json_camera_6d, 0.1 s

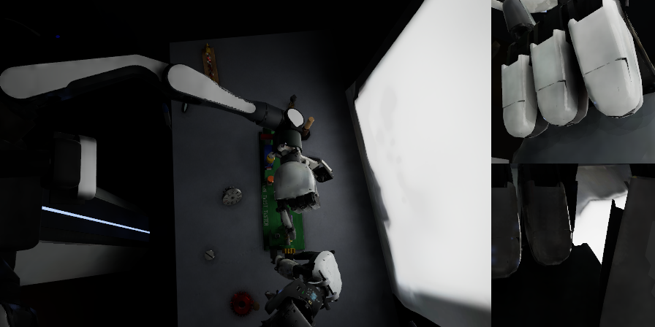R 108 237 705, -46 -39 80, -88 6 -47, 32, tips 33 101 70, 35 42 75, 22 72 5, 35 72 -11, 50 70 -24. L 119 133 708, -34 78 52, -5 54 -84, 92, tips 28 -132 75, 33 -13 79, 19 -71 12, 34 -70 -2, 41 -78 -26. Camera 866, 0 -29 -96
{"right": {"position": [0.108, 0.237, 0.705], "rotation": [-0.137, 0.918, 0.371, -0.879, 0.060, -0.473], "gripper": 0.032, "thumb": [0.033, 0.101, 0.070], "index": [0.035, 0.042, 0.075], "middle": [0.022, 0.072, 0.005], "ring": [0.035, 0.072, -0.011], "little": [0.050, 0.070, -0.024]}, "left": {"position": [0.119, 0.133, 0.708], "rotation": [0.938, 0.316, 0.145, -0.053, 0.540, -0.840], "gripper": 0.092, "thumb": [0.028, -0.132, 0.075], "index": [0.033, -0.013, 0.079], "middle": [0.019, -0.071, 0.012], "ring": [0.034, -0.070, -0.002], "little": [0.041, -0.078, -0.026]}}

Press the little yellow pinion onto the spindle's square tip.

{"right": {"position": [0.108, 0.241, 0.704], "rotation": [-0.141, 0.928, 0.344, -0.880, 0.042, -0.474], "gripper": 0.038, "thumb": [0.033, 0.100, 0.070], "index": [0.035, 0.043, 0.075], "middle": [0.022, 0.072, 0.005], "ring": [0.035, 0.072, -0.011], "little": [0.050, 0.070, -0.024]}, "left": {"position": [0.120, 0.133, 0.708], "rotation": [0.938, 0.316, 0.145, -0.052, 0.540, -0.840], "gripper": 0.094, "thumb": [0.028, -0.132, 0.075], "index": [0.034, -0.014, 0.079], "middle": [0.019, -0.071, 0.012], "ring": [0.034, -0.070, -0.002], "little": [0.041, -0.078, -0.026]}}
